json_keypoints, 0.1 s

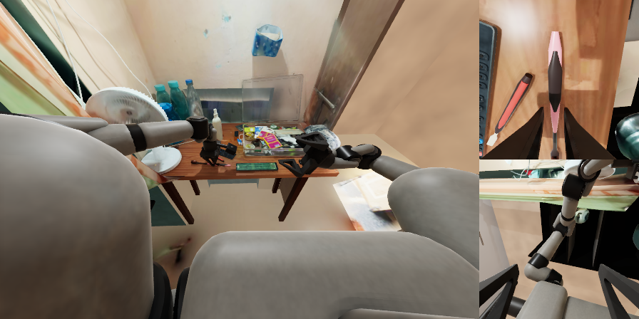R 362 -86 205, -4 95 30, -1 30 -95, 89. L 503 183 16, 0 1 -100, -99 12 0, 22. Base. Camera 64 62 461, 72 0 -70, 0 -100 0
{"right": {"points": [366.8, -200.1, 168.4, 362.3, -102.2, 256.6, 361.1, -69.3, 152.4]}, "left": {"points": [503.6, 182.3, 136.3, 482.5, 185.5, 16.3, 524.2, 180.6, 16.2]}, "base": [0.0, 0.0, 0.000]}

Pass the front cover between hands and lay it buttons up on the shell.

{"right": {"points": [366.9, -200.3, 168.4, 362.4, -102.3, 256.5, 361.2, -69.5, 152.4]}, "left": {"points": [502.6, 180.6, 136.8, 480.7, 183.7, 16.8, 524.2, 178.6, 16.7]}, "base": [-0.1, 0.1, 0.000]}
